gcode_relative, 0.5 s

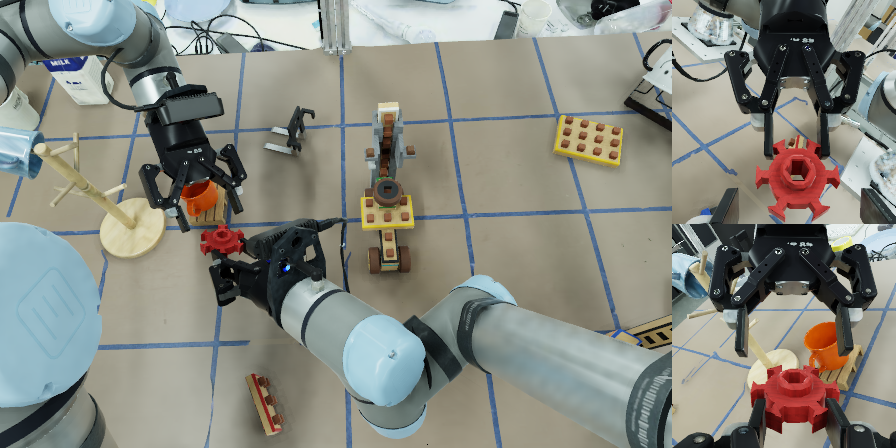R 403 155 229, 58 67 -46, 52 -74 -42, 43. L 451 185 234, -83 -32 -45, -52 74 43, 82. Camera 177 -20 802, 42 4 -91, -2 -100 -5

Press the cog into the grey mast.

T1 G91 G1 X0.0 Y0.0 Z0.0 A0.0 B0.0 C0.0 S3.0
T2 G91 G1 X4.7 Y2.1 Z2.2 A0.0 B0.0 C0.0 S81.7
